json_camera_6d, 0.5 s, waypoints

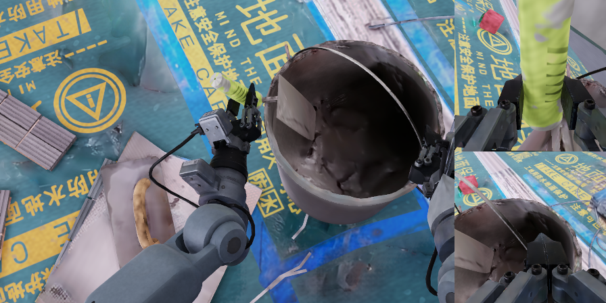R 309 -34 856, 6 -63 77, 100 7 -3, 0. L 33 -113 1020, 18 -82 54, 79 -20 -57, 29. Camera 1176, 0 -35 -94
{"right": {"position": [0.309, -0.034, 0.856], "rotation": [0.034, -0.774, -0.632, 0.998, 0.066, -0.026], "gripper": 0.000}, "left": {"position": [0.033, -0.113, 1.020], "rotation": [-0.581, -0.530, -0.618, 0.795, -0.203, -0.572], "gripper": 0.029}}

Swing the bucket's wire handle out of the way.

{"right": {"position": [0.309, -0.034, 0.857], "rotation": [0.033, -0.774, -0.633, 0.998, 0.065, -0.028], "gripper": 0.000}, "left": {"position": [0.011, -0.126, 0.971], "rotation": [-0.862, -0.440, -0.252, 0.369, -0.204, -0.907], "gripper": 0.000}}
